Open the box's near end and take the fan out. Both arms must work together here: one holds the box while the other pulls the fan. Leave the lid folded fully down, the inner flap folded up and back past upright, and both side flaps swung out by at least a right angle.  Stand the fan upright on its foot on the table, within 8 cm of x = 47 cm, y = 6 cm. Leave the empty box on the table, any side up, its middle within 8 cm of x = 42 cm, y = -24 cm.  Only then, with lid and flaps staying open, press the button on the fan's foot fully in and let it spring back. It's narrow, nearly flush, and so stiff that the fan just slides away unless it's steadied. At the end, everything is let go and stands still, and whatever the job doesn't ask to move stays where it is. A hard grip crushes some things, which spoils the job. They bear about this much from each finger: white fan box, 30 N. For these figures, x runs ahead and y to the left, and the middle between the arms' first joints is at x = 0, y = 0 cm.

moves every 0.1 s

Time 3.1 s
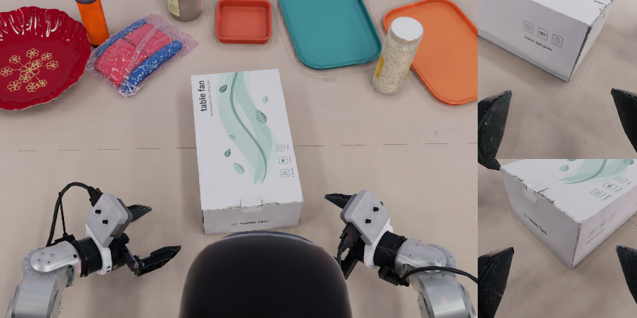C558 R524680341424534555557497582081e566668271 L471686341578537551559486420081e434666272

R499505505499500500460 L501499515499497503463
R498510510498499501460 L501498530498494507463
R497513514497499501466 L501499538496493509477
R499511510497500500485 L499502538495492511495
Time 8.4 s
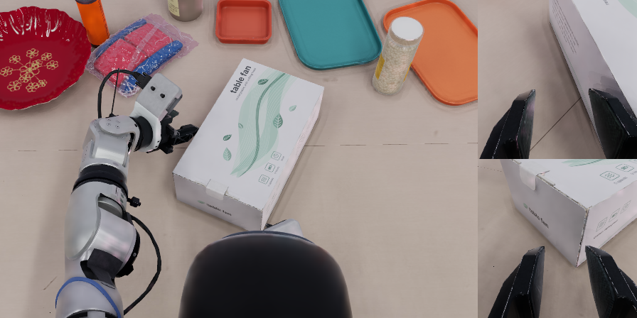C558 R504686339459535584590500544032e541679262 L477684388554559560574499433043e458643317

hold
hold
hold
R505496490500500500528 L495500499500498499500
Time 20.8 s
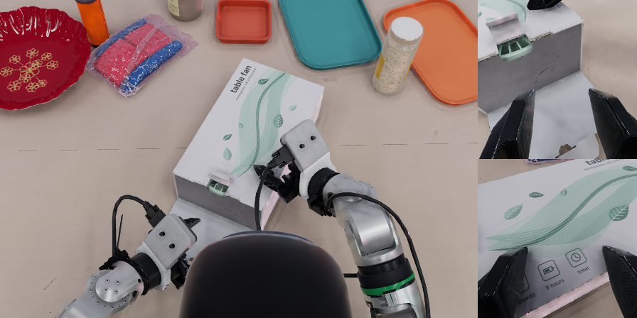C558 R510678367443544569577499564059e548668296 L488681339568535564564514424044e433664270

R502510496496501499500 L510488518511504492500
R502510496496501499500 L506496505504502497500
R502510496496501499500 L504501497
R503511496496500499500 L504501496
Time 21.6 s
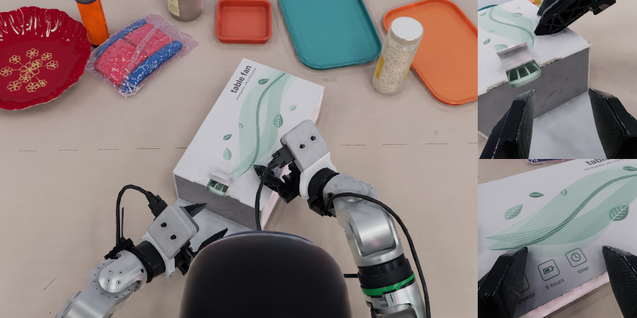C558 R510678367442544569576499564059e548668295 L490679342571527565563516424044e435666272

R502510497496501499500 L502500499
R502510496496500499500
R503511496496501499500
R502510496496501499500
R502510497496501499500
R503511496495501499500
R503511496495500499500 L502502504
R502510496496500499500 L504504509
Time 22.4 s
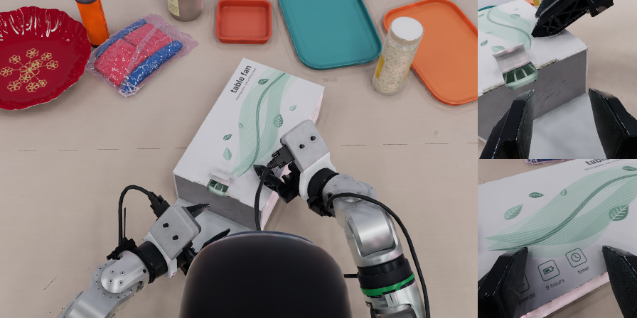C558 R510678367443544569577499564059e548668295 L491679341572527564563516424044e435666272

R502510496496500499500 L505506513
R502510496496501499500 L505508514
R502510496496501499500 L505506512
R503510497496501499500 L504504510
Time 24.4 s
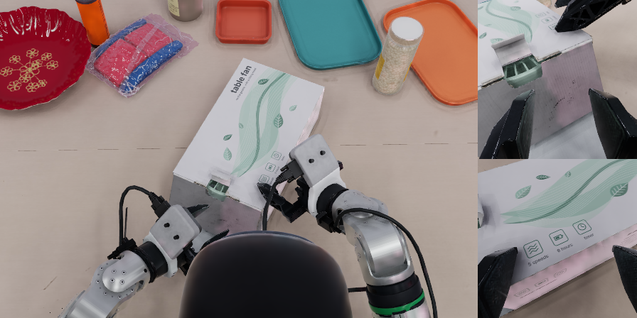C558 R513678360444546569578502562075e551671289 L490681342571529565563516424044e435666272

R520501477511501509500 L484496484499501506500
R520501480512500509500 L485497484498501507500
R520508479511501508500 L483499482497501509500
R519512478511501508500 L482501480496501510500
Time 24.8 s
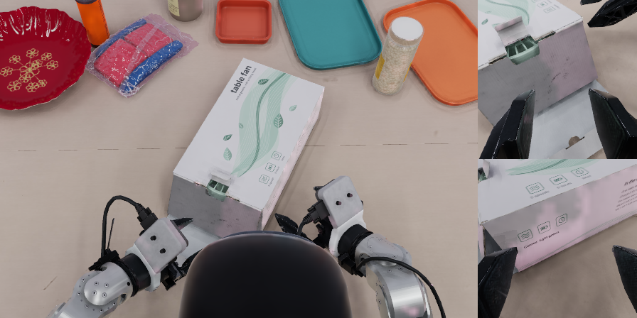C558 R520686349441536573579506561075e554675274 L484682335568538563560520423044e430661267

R512493486518500509500 L483502481496501509500
R502493493514500505500 L488500486498501507500
R496497496510500502500 L490499490498501506500
R492501496507499501500 L491500492498501505500
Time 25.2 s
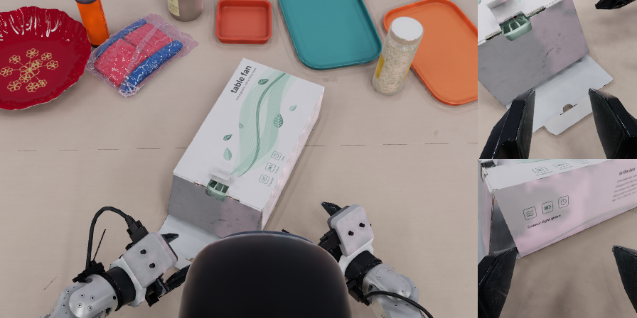C558 R522688345441526576580504560075e553676265 L479682330565546561557523421044e427656263

R492501496506499500500 L492500493498500504500
R493499497505499500500 L493501494499500504500
R494498498505499501500 L494501495499500503500
R494497499505499501500 L494501496499500503500
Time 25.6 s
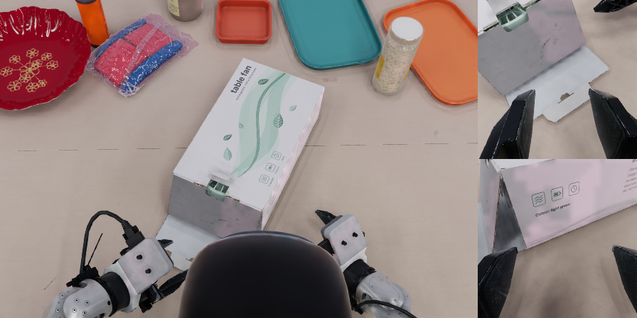C558 R520691344440525576579504561075e551677263 L477683328563550560556524421044e426653261

R494497499505499501500 L494501496499500503500
R494497498505499501500 L494501496499500503500
R495497498504499501500 L495501496499500503500
R496494500504500501500 L496501498
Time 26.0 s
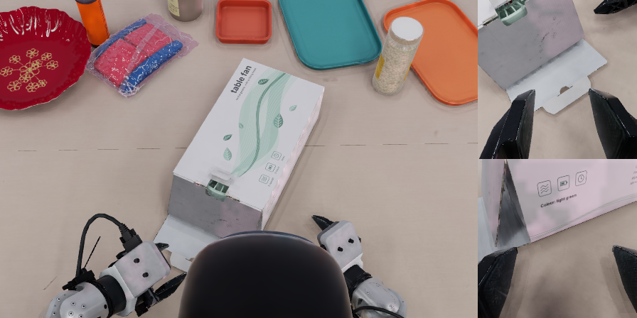C558 R519694343440525576579504561075e550677262 L476683327562552560556525421044e425652260

R496491501504500501500 L497501499
R497491502505499501500 L498501500
R497490501505499500500 L498501500
R497490502505499501500 L498501500
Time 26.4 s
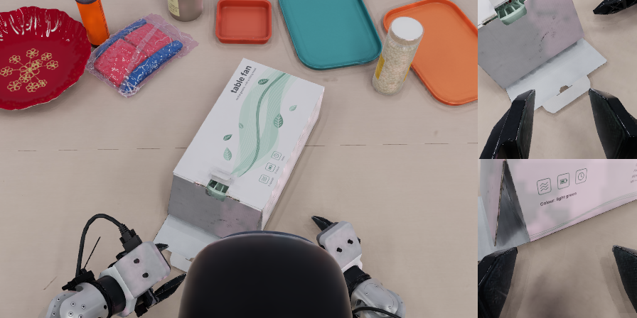C558 R519694343441525576579503561075e550677262 L476683326561552559555525421044e425652260

R497490502505499501500 L498501500
R498491501504499501500
R498494501
R499496501
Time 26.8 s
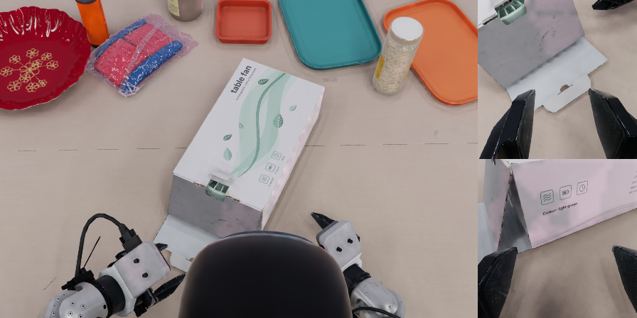C558 R518692343440522577579502561075e550677262 L476683326561552559555525421044e425652260

hold
hold
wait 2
R490501504
R480503508
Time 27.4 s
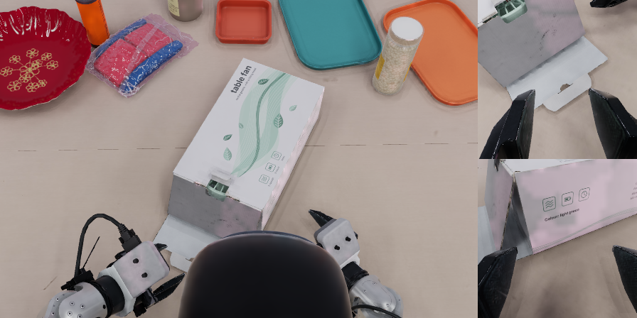C558 R516690344440520577579501562075e550677263 L476683326561552559555525421044e425651260

R474505507499499499500
R475507504498498499500
R479498492
R482489481
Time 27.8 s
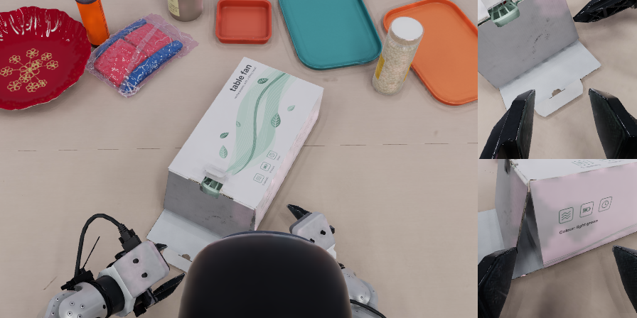C558 R508690345439521576578501562075e546678265 L476683326561552559555525421044e425651260

R487476477
R489468480501499501500
R492466488503497504493
R494467495503494507493 Le497495503
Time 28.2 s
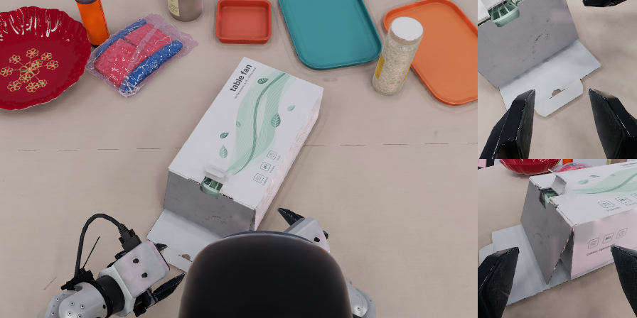C558 R505679339437518575577501564071e546678262 L475683327561553559555526421044e425651260

R496474503500490511495 Le497495503
R497479507497486513500
R497487510493485513493
R497493512490485512493
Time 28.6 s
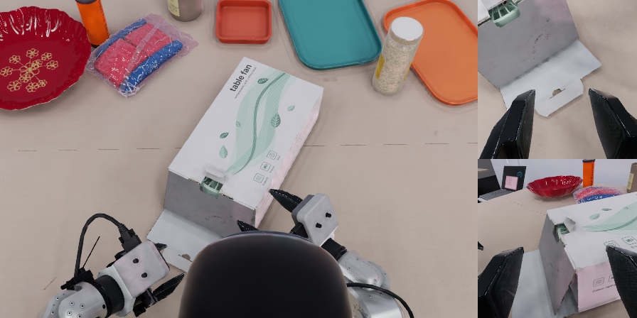C558 R503671342423508564564511576064e547678271 L475683326561553559555526421044e424650261

R496496514488485512486
R496498515487484512486
R496499516486484512486
R497499516486485512486
